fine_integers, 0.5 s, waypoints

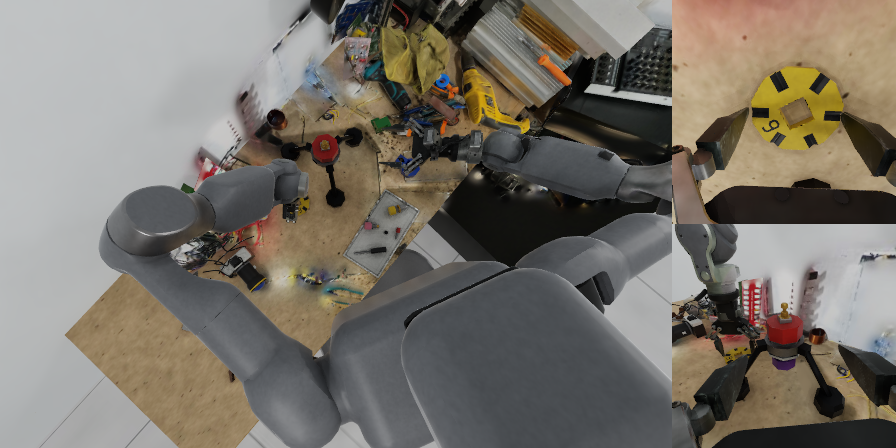R 414 -142 199, 48 85 -23, 88 -46 11, 88. L 400 131 9, 1 1 -100, 87 -50 0, 87. Camera 172 95 1094, 11 -5 -99, -39 -92 0
41359,-14185,19885,-17525,-11602,-14755,8806,39964,13118,907,-27165,-15734,-139,8707

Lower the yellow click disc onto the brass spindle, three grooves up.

41323,-14191,19936,-17536,-11602,-14742,8782,40148,13040,907,-27186,-15706,-134,4048
